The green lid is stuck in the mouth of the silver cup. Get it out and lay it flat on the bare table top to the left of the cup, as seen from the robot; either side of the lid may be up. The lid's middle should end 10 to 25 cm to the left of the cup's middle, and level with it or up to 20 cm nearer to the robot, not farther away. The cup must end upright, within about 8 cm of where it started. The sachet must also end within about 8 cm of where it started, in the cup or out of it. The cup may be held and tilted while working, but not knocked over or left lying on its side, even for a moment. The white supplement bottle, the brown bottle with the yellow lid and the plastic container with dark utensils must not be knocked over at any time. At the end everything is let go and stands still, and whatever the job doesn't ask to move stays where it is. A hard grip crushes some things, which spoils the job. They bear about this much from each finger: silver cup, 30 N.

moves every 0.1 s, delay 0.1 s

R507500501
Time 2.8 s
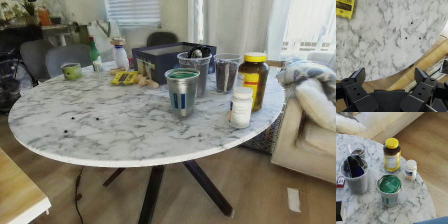C528 R408492395503600501518500402085

R526501503499500500500
R554503504498500499500
R583508503496501499500
R605516499495501499500
R622528492494501500500
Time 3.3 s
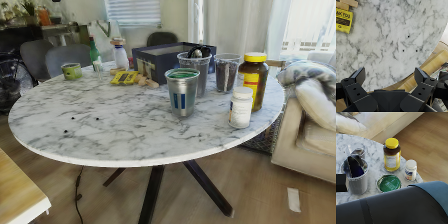C528 R434495397504600497517496402085

R630540483494500500500
R631552473494501500500
R623560464494501501500
R610564459494501501500
R591562459495500502500
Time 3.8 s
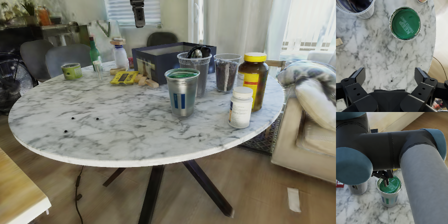C528 R491517385504599488516488402085

R568553464496500501500
R541535476
R517517488
R503505497
R499502499
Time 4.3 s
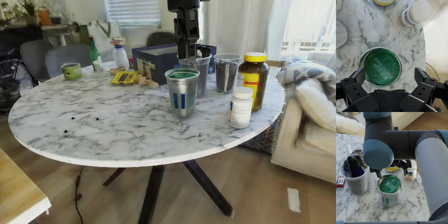C528 R509531375503599485516485403085

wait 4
R498507498
R498513498
R497517497
R497517497
R497517496
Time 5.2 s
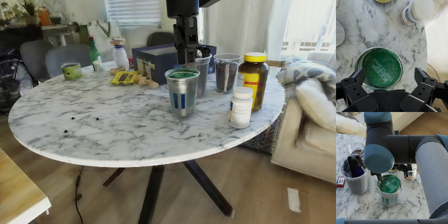C528 R508535374503599485516484403085

R497517497
R498516498
R499515499
R500513498
R500512498
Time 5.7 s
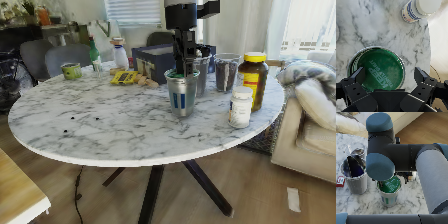C528 R508542373503599485516484403085

R499509497
R500508498
R500505498
R500505498
R499502499
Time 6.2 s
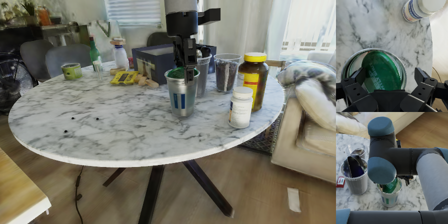C528 R508544373503599485516484403085

hold
R499494501502500501500
R499488502504500501500
R500483503506500501500
R500482503506500501500
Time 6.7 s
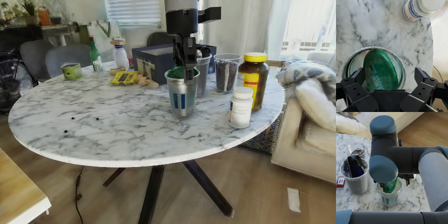C528 R507542373501599488516488402085

R501482503505500501500
R500484507506500500500
R500486512506500500500
R499486515507500500500
R499489511505500501500
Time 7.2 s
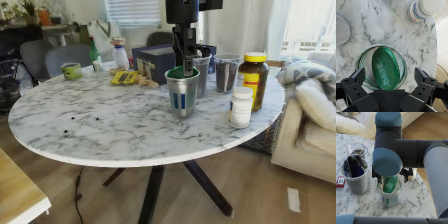C528 R507537376500600496516496401085

R499492506503500500500
R500495502
R501496501
R501497501
R501497501
R500498501
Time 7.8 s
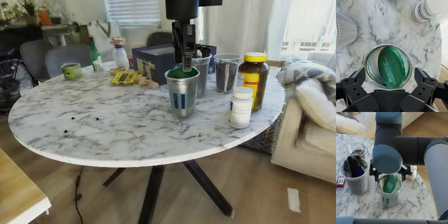C528 R507535378499600500516500401085

hold
hold
hold
hold
R500499500500500500460
R500499500500500500460
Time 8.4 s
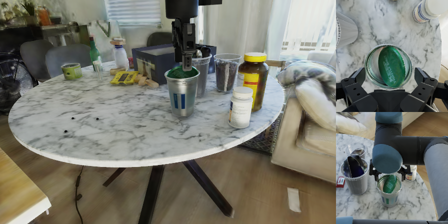C528 R507535378500600500516500401085

R500497500500500500460
R500496500500500500460
R500494500500500500460
R500494500500500500460
R500493500500500500467
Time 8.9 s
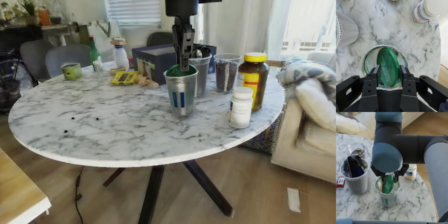C528 R507533378500600500516500401017

R500492500500500500483
R500494500500500500493
R500495500500500500493
R500497500500500500493
R500497500
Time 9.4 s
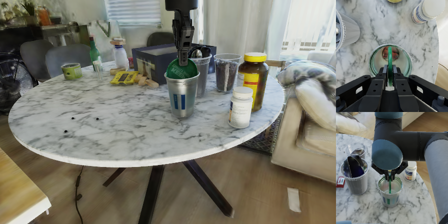C528 R507531378500600500516500401008

R500498500
hold
hold
hold
R500494499496499499493
R499488499492497497493
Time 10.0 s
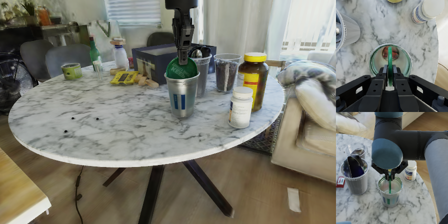C528 R507530378500600499517499401008

R498483500489496496493
R498486500491497497493
R497487500489497496493
R496487500486495495493
R496489500488495495493
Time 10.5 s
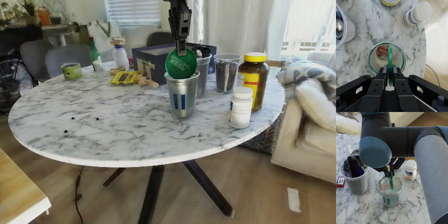C528 R506524378506599485521484404008

R494491501488496496493
R492491501487496495493
R492491501487496496493
R492491501487495496493
R491491501487495496493
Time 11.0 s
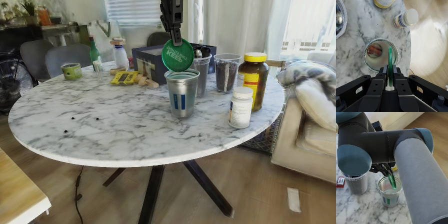C528 R503519379515592465526462411008

R491492502487495495493
R491491501488496495493
R491491502487496495493
R491491501488496496493
R491492502487495496493
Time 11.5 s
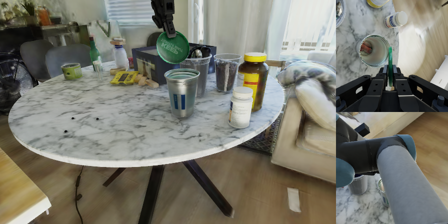C528 R499514380525582448528443423008

R490491501486495495493
R491491502487496496493
R491491501487496496493
R491490502487496496493
R491492502487495495493
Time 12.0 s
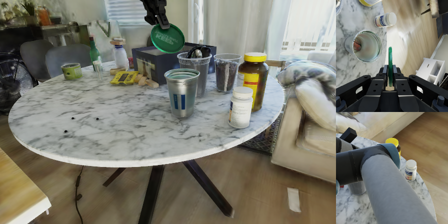C528 R495509381534568435529427438007

R491490502487495495493
R490490502486495495493
R491490502487496496493
R495496501493498498493
hold
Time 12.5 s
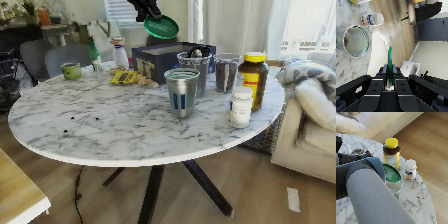C528 R492504382543553427527415454007

R499503499
R499503499
R499503499
hold
hold
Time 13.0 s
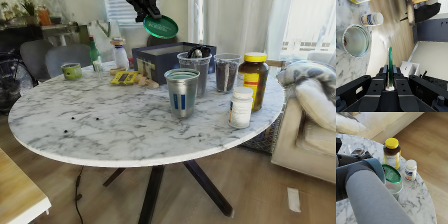C528 R492505382543553427527415454007

R495513506
R481545519
R459585534501500501493
R437612540
R424615534
R426598522499500499493
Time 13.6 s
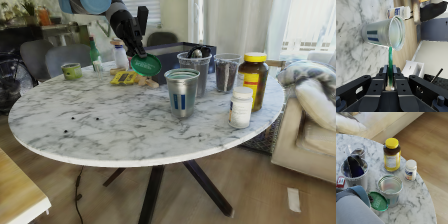C528 R472540394542554427528416453007

R447566510
R474531504
R494508501
hold
hold
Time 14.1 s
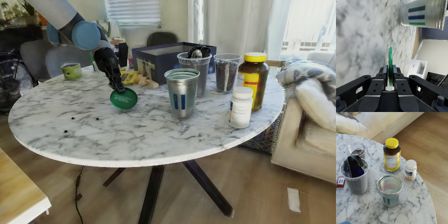C528 R459556397543553427527415454007

hold
R500501500
R500502500
R500503500
R500504500
R500504500
R500504500
R500503500
R500503500
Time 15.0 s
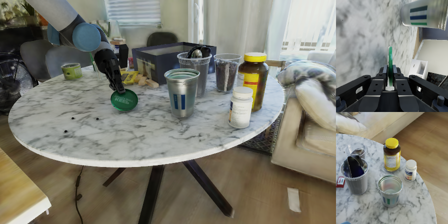C528 R459557397543553427527415454007

R500503500
R500504500
R499503500
R499502500
hold
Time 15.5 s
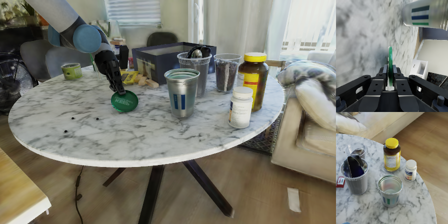C528 R459558397543553427527415454007

hold
hold
R500501500500500500516
R499502500500500500516
R498503503500500500516
R496503505500500500508
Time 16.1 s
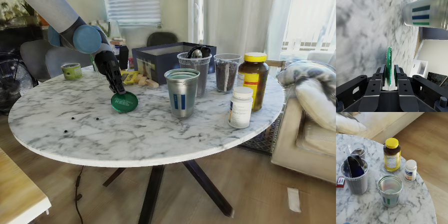C528 R459559397543553427527415454023

R495504510
R494504512
R496503510
R496501509
R496500509
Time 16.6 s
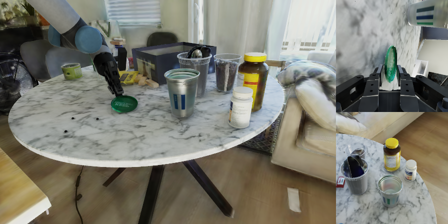C528 R456561401543553427527415454024

R495499512
R497499508
R496496509
R495493510
R495492511
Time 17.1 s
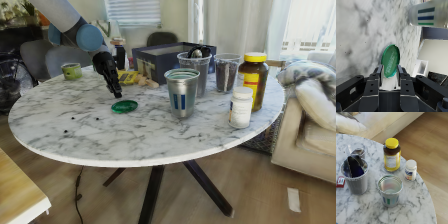C528 R454560405543553427527415454024

R497488509
R499485507
R499482507
R499484506
R499489504
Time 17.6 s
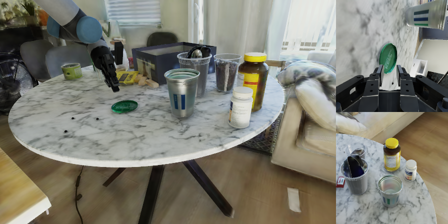C528 R452555407543553427527415455024

R500494503
R501497502
R501497502
R501497501
R501497501
R501498501
hold
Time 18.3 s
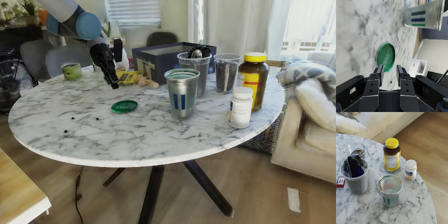C528 R452554408543553427527415454024

hold
R499494502500500500540
R498488504500500500540
R497484505500500500540
R497484505500500500540
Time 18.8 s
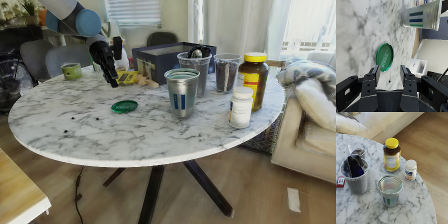C528 R452550409543553427527415454050

R498489504500500500535
R498489504500500500522
R498488505500500500510
R497484506
R497484506
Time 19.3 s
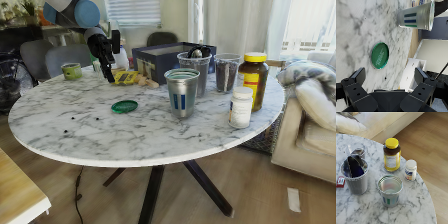C528 R451545411543553427527415455085

R498488504
R499494502
hold
hold
hold
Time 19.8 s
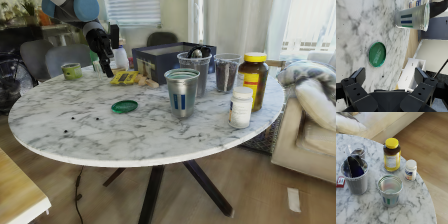C528 R450542412543553427527415454085

hold
hold
hold
hold
hold
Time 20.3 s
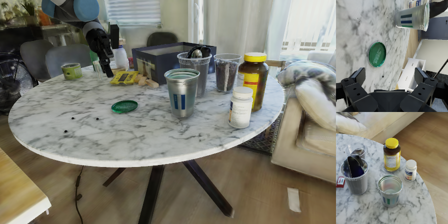C528 R450542412543553427527415454085

hold
hold
hold
hold
hold
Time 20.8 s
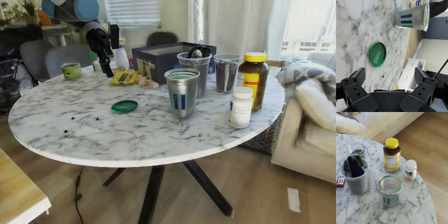C528 R450542412543553427527415454085

done
